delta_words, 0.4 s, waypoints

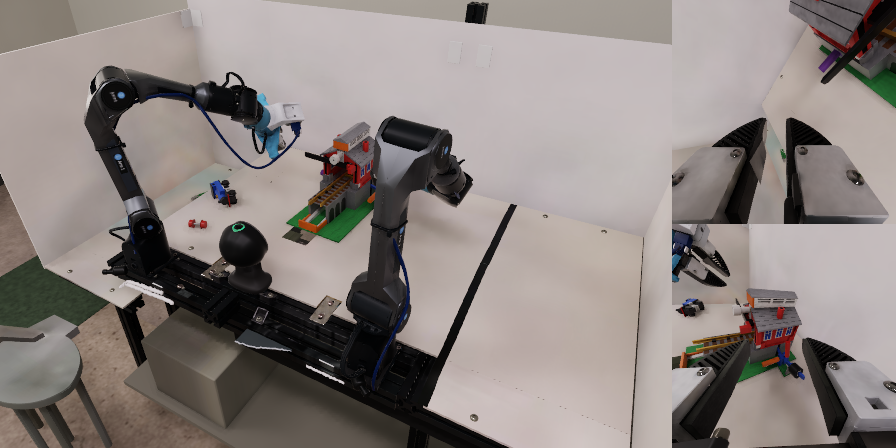R 131 527 1011, -41 24 88, 85 -25 47, 70. L -152 524 1161, 20 63 75, 24 71 -67, 23. Camera 840, 0 57 82, 100 0 0

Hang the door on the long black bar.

R right 0 tipaway 0 open 1 L left 50 down 7 away 38 tipnear 9 ccw 23 tipright 17 open 1
